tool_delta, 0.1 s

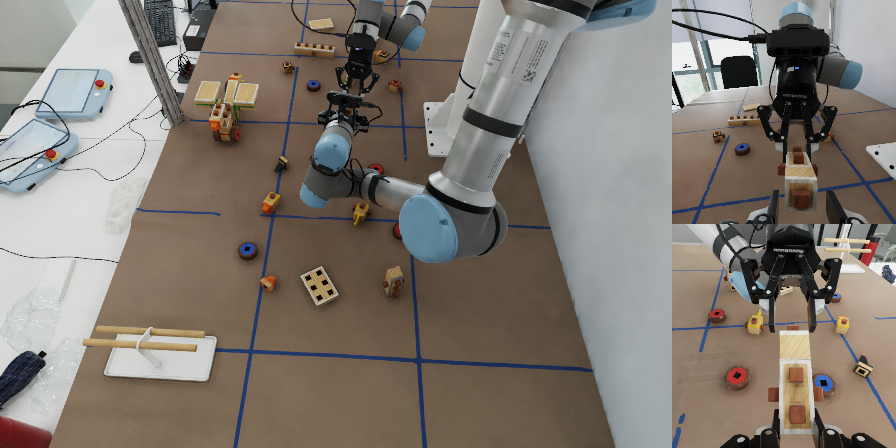R 49 844 1052, -19 71 -68, -98 -7 20, 32. L 32 806 952, 16 38 91, 98 7 -20, 45. Camera 1007, 0 82 58, 100 0 0

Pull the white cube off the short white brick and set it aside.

R500500500500500500468 L500500529500500500501
